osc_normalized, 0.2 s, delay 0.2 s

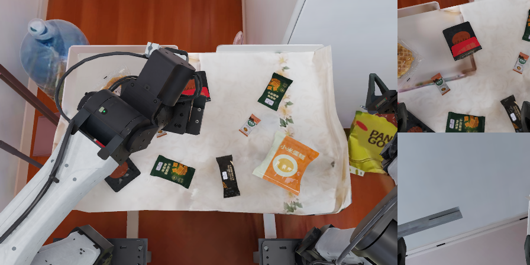R 377 -385 184, 98 16 -13, -16 23 -96, 97. L 272 62 233, 52 -14 -84, -23 -97 2, 97. Camera 1 1 864, 32 1 -95, 0 -100 -1

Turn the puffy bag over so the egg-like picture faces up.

[0.000, 0.000, 0.000, 0.000, 0.000, 0.000, -0.99, -0.030, 0.134, -0.006, 0.027, 0.022, 0.046, -1.00]
